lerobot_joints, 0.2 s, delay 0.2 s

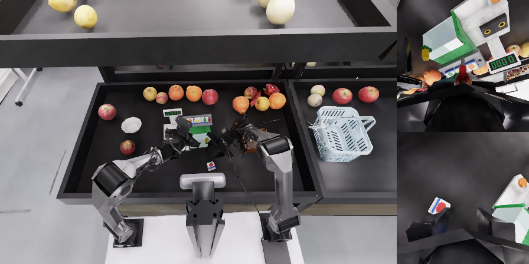R joints 17 124 -75 46 53 27, 344 -59 109, -12 55 -83, 66 67 35, 43. L joints -41 103 -60 67 20 -69, 393 50 218, 72 -19 -67, 41 89 19, 13. Camera -160 -4 1084, 54 0 -84, -3 -100 -2
{"right_j1.pos": 17.4, "right_j2.pos": 123.7, "right_j3.pos": -75.3, "right_j4.pos": 45.7, "right_j5.pos": 52.7, "right_j6.pos": 26.8, "right_grip.pos": 50, "left_j1.pos": -41.4, "left_j2.pos": 103.5, "left_j3.pos": -60.3, "left_j4.pos": 66.6, "left_j5.pos": 20.4, "left_j6.pos": -68.8, "left_grip.pos": 15}

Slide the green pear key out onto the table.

{"right_j1.pos": 17.9, "right_j2.pos": 121.3, "right_j3.pos": -76.9, "right_j4.pos": 43.9, "right_j5.pos": 50.2, "right_j6.pos": 18.6, "right_grip.pos": 52, "left_j1.pos": -39.1, "left_j2.pos": 95.9, "left_j3.pos": -49.7, "left_j4.pos": 62.6, "left_j5.pos": 21.0, "left_j6.pos": -71.8, "left_grip.pos": 0}
